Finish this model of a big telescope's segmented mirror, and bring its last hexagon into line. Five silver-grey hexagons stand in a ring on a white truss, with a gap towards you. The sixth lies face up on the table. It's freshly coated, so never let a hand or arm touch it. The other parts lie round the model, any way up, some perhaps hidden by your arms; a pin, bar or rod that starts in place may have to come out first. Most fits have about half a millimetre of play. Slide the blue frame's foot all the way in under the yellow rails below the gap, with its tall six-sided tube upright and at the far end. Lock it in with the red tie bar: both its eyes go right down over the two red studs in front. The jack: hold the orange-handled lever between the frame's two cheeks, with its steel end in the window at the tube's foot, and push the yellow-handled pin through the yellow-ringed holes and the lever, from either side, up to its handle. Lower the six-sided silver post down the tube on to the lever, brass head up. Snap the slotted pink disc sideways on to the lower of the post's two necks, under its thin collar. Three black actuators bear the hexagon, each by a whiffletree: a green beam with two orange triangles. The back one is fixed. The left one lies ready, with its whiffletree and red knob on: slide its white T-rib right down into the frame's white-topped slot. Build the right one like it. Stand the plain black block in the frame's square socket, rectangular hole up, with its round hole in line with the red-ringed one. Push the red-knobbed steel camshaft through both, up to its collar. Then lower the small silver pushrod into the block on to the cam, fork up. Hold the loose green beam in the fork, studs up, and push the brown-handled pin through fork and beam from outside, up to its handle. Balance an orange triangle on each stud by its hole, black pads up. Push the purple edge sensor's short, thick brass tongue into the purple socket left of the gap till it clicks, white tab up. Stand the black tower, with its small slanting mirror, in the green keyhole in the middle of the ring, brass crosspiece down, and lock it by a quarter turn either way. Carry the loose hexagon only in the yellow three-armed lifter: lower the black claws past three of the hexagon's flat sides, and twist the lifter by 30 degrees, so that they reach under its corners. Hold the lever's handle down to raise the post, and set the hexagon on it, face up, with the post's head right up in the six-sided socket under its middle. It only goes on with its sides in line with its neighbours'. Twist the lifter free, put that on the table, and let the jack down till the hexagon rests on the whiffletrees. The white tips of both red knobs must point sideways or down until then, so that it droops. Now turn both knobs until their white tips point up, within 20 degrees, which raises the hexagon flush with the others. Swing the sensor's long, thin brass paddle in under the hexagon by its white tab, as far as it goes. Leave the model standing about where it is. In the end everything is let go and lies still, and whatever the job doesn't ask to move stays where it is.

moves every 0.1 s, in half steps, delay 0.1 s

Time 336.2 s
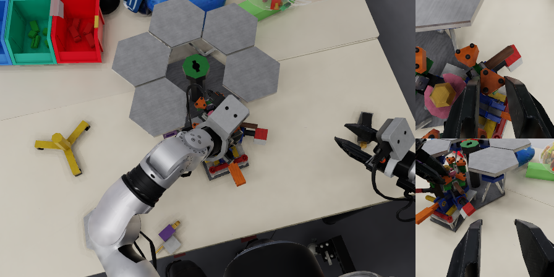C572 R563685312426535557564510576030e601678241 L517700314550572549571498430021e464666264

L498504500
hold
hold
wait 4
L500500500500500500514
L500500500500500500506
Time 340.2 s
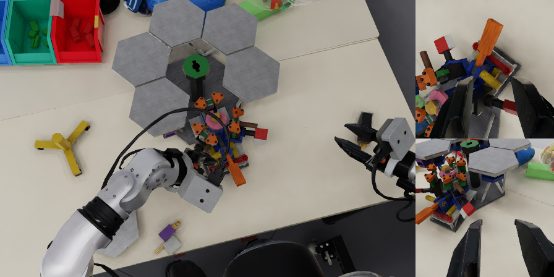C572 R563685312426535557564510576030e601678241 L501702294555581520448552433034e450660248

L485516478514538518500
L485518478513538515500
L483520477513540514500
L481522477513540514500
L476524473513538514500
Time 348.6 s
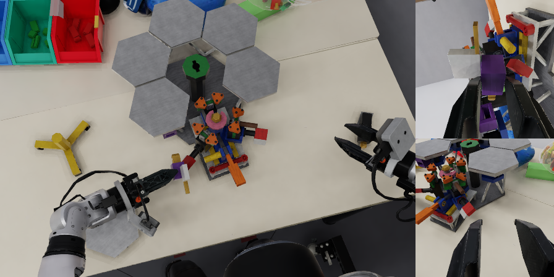C572 R563685312426535557564510576030e601678241 L486703299585512551484599504020e445676235

L500476525499484469490
L497478522501490480490
L493482521501492486490
L492484523501494486490
L494478523503494486490
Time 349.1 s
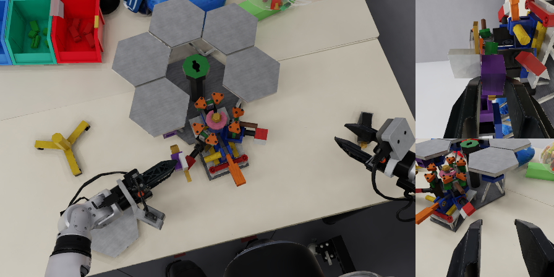C572 R563685312426535557564510576030e601678241 L486703303581501558497600501020e447680237

L495478521503496486490
L496478516503496488490
L498480510504498491490
L499478506504498493490
L499480506505500495490
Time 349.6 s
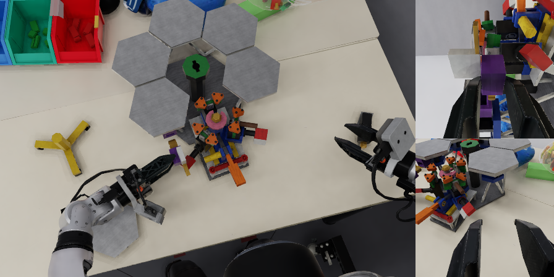C572 R563685312426535557564510576030e601678241 L486703305580499559501600500020e447681238

L501480506505500495490
L499482504505500495490
L501486502
L501488502
L500490502
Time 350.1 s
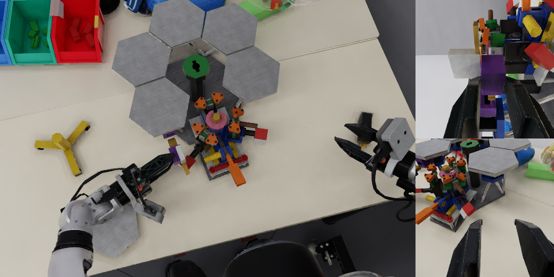C572 R563685312426535557564510576030e601678241 L486701305580497559502600502020e447681238

L500492502
L500496502
hold
hold
hold
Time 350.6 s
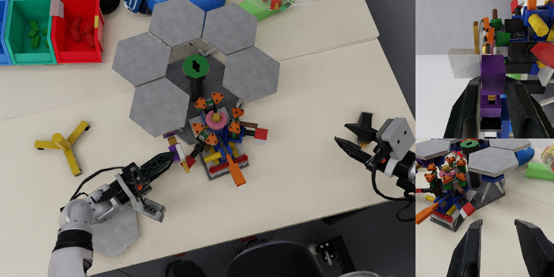C572 R563685312426535557564510576030e601678241 L485700306580496559503600503020e447681239

hold
L499500504
L501500506500500498490
L498502508
L497504505
L496504507
L496506507
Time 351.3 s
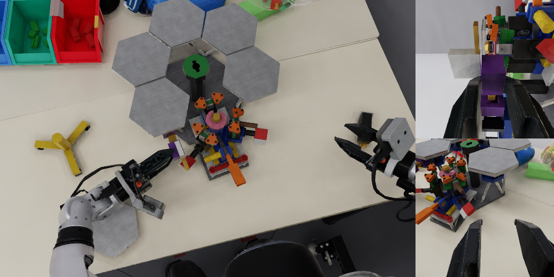C572 R563685312426535557564510576030e601678241 L486699307581494559505600503020e448681240

L495506513
L492506517
L490506516
L485504521501494504490
L500500500500500500490
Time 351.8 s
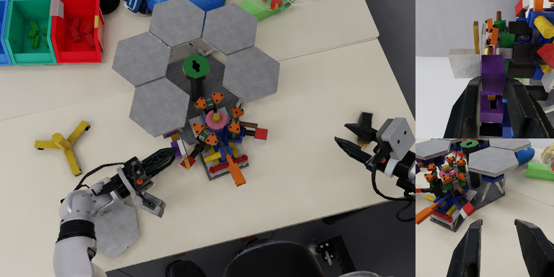C572 R563685312426535557564510576030e601678241 L487700307583493555508600501020e449681243

L500500500500500500490
hold
L495500503
hold
L497500503
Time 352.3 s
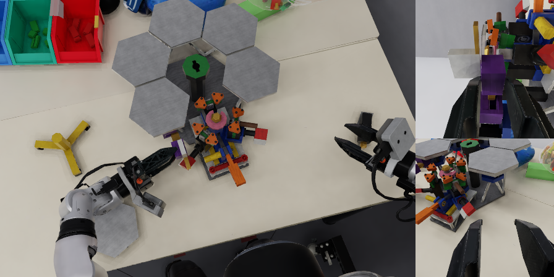C572 R563685312426535557564510576030e601678241 L487700308583493555508600501020e450681243

L498500501
L496502499501496502490
L493504494503492505490
L494506492502488507490
L496504491502490507490
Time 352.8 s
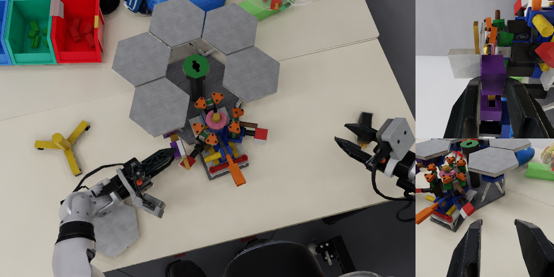C572 R563685312426535557564510576030e601678241 L485701307580495559504600502020e449681242

L504500493
L506500493
L503502495
L503502495
L501502494
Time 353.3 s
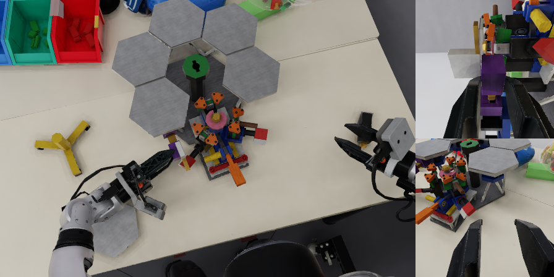C572 R563685312426535557564510576030e601678241 L485700307579495561503600504020e447680239

L501502494
L501502496
hold
hold
hold
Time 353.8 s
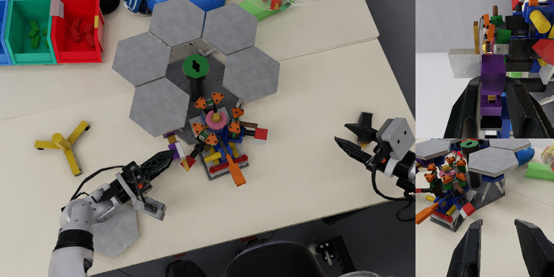C572 R563685312426536557564510576030e601678241 L485700307579495561503600503020e447681239

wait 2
L502504499499502498490
L501502502
L499502506
L498500508
L498500508
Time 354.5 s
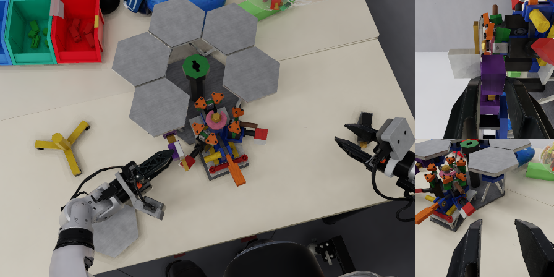C572 R563685312426536557564510576030e601678241 L485701307579495561505600503020e448681240

L500500510
L497500514
L497500514
L494502515
L494502517
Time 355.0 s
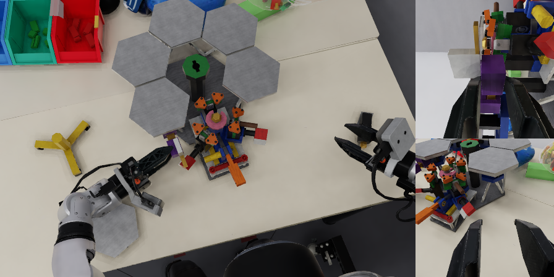C572 R563685312426536557564510576030e601678241 L485700308581494558506600501020e449681242

L500500500500500500490
L500500500500500500490
hold
L498502501
L500500502
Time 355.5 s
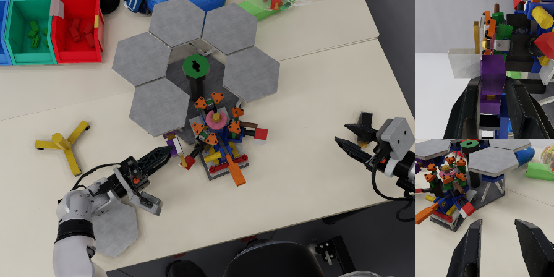C572 R563685312426536557564510576030e601678241 L485700308581494558506600501020e449681243

hold
L501500502501498502490
L503498505503496505490
L498500510503494505490
L497498512
